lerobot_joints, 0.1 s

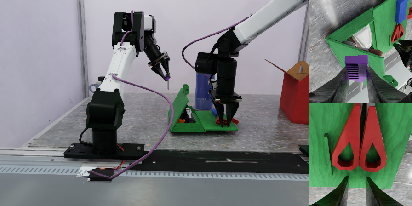R joints 53 106 69 -51 3 52, 169 -43 40, 7 0 -100, 3 -100 0, 17. L joints -9 141 144 -94 35 1, 406 143 150, -11 -57 -82, -14 -80 58, 17. Camera -551 157 300, 96 4 -26, 4 -100 0
{"right_j1.pos": 53.3, "right_j2.pos": 106.1, "right_j3.pos": 69.1, "right_j4.pos": -51.0, "right_j5.pos": 3.2, "right_j6.pos": 52.1, "right_grip.pos": 19, "left_j1.pos": -8.9, "left_j2.pos": 140.6, "left_j3.pos": 143.7, "left_j4.pos": -94.1, "left_j5.pos": 35.2, "left_j6.pos": 1.5, "left_grip.pos": 20}

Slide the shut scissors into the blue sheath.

{"right_j1.pos": 53.2, "right_j2.pos": 106.2, "right_j3.pos": 69.4, "right_j4.pos": -51.3, "right_j5.pos": 2.9, "right_j6.pos": 52.6, "right_grip.pos": 18, "left_j1.pos": -8.9, "left_j2.pos": 140.6, "left_j3.pos": 143.7, "left_j4.pos": -94.1, "left_j5.pos": 35.2, "left_j6.pos": 1.5, "left_grip.pos": 0}
